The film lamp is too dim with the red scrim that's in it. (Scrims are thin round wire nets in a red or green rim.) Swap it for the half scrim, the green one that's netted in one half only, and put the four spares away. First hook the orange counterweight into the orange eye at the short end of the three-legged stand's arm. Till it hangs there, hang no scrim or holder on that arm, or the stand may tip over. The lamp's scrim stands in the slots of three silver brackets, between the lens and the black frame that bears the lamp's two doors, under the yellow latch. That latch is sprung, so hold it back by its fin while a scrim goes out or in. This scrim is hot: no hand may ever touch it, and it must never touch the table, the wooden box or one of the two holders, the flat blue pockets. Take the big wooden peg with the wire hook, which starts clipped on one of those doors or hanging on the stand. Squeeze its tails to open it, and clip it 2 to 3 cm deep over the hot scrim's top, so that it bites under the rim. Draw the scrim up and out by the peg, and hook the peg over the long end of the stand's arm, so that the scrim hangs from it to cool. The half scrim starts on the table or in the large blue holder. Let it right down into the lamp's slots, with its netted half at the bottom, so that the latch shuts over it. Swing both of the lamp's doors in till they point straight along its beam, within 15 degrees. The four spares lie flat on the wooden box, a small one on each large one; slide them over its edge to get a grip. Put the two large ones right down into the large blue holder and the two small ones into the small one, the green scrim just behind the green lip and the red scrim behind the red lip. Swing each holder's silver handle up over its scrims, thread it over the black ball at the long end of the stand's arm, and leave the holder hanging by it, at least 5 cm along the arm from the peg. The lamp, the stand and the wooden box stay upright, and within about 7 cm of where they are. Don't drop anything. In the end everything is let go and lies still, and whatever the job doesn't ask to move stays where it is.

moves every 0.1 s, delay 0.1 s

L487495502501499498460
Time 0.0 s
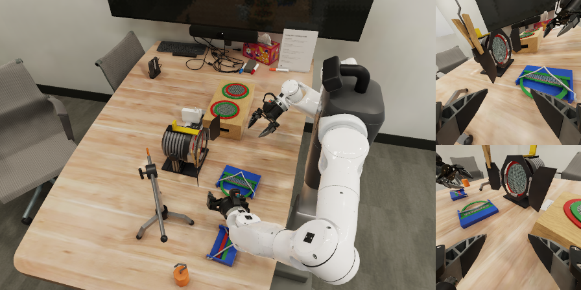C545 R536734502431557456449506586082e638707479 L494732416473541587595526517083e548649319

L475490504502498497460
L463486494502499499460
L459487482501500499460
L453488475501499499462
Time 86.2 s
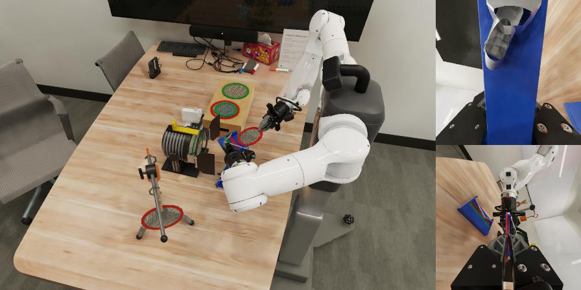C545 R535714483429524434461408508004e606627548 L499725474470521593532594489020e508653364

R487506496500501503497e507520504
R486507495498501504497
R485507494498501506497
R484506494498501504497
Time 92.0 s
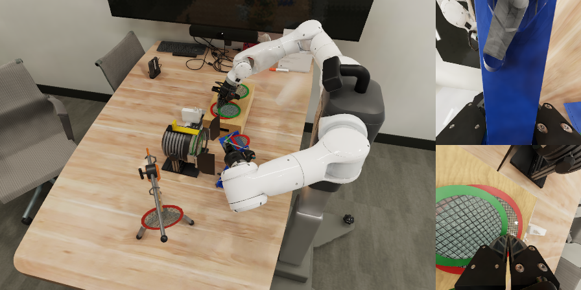C545 R494730546458591498409458495000e593639549 L499725474470521593532594489020e508653364

R521503493
R521503493
R521503493
R520503493
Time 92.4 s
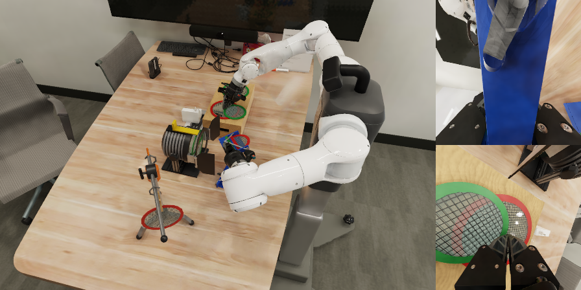C545 R501730544458591498409458495000e600640550 L499725474470521593532594489020e508653364

R520503493
R513503495e512507500
R506503497
R504503498
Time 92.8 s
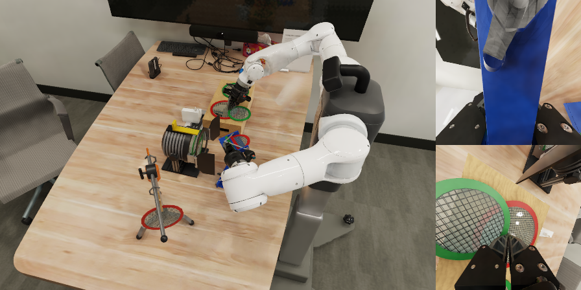C545 R506730543458591498409458494000e606642550 L499725474470521593532594489020e508653364

R503503499
R503503499
R503503499
R503503499
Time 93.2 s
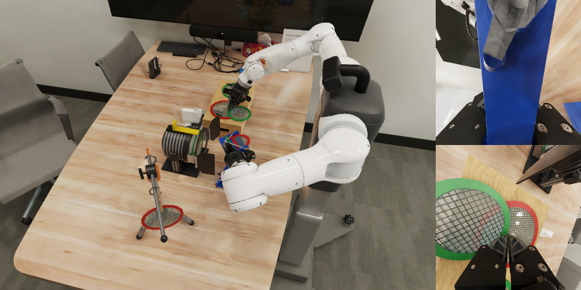C545 R507730543458591498409458494000e607642550 L499725474470521593532594489020e508653364

R503503499
R500491500
R498478501500500500500
R503470496498499515528
R513469490496498527528
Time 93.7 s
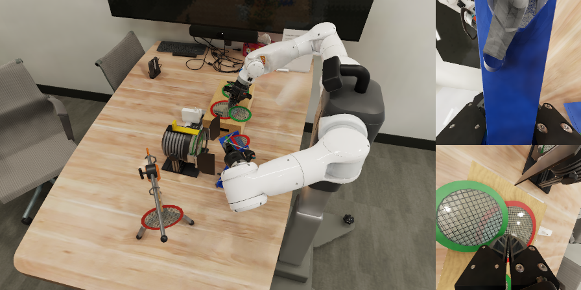C545 R507727543460592498409460495000e607642550 L499725474470521593532594489020e508653364

R529480486497497527518
R533484483498496527500
R544497481498495525500
R551506482498495524500e556490461
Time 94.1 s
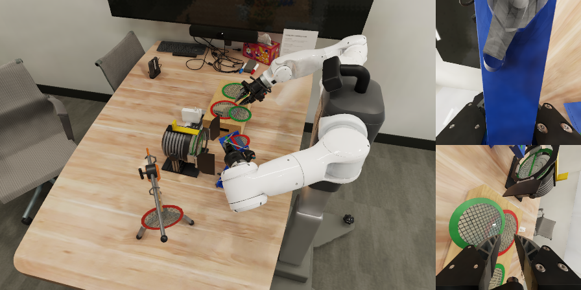C545 R519717537423564492437423492027e641650539 L499725474470521593532594489020e508653364

R547514486498496520500e533484474
R542519490499497516500
R531520495498498514500
R522519498497499513500
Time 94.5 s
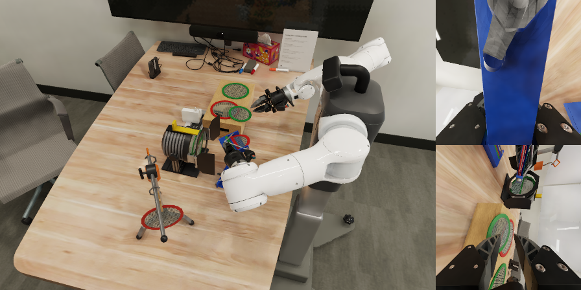C545 R536721530408537485464407491027e655649528 L499725474470521593532594489020e508653364

R512516501498500513500
R507514503498501514500
R500511505497502516500e479524514
R495511507496503516500e479532509
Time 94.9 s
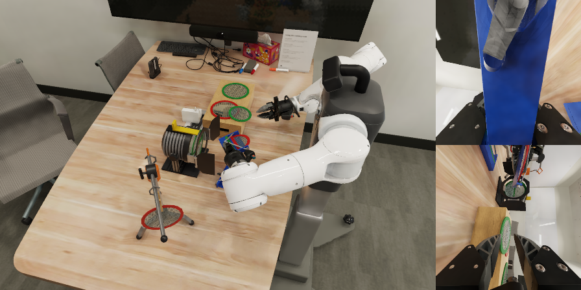C545 R541727529402515484486401497027e652656530 L499725474470521593532594489020e508653364

R486507507497502511500
R480504508499502506500
R481499507500501503500
R485500505
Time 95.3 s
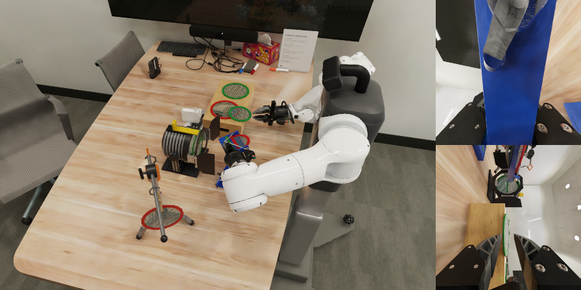C545 R536730531401500487499400501027e646666532 L499725474470521593532594489020e508653364

R492499504501500500473
R497498504501500501473
R500499503501500500487
R500499503
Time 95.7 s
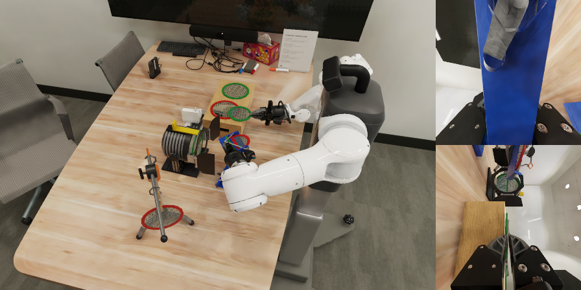C545 R532730532401500486500400501004e645668532 L499725474470521593532594489020e508653364

R500499503
R500499502
hold
hold
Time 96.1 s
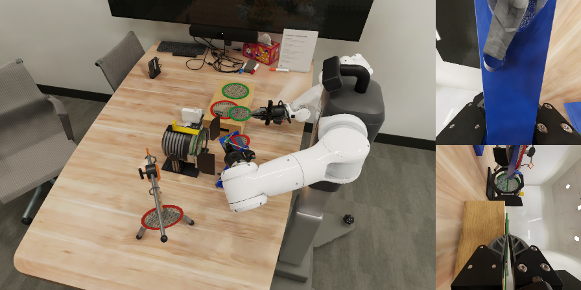C545 R532730532401500486500400500004e645668532 L499725474470521593532594489020e508653364

hold
hold
R503487498
R507475495499499501497
R511465480496492501497
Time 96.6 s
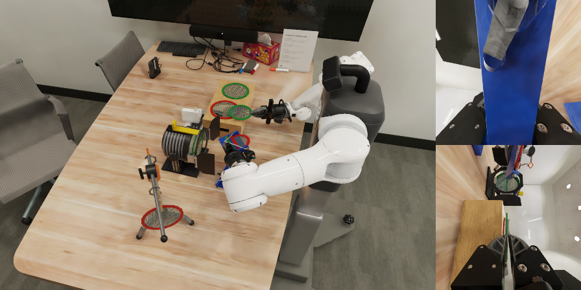C545 R533726532401500487500400500004e646664533 L499725474470521593532594489020e508653364

R515461468493487500497
R515463460493483497497
R516467458494481495497
R515473456495482491497
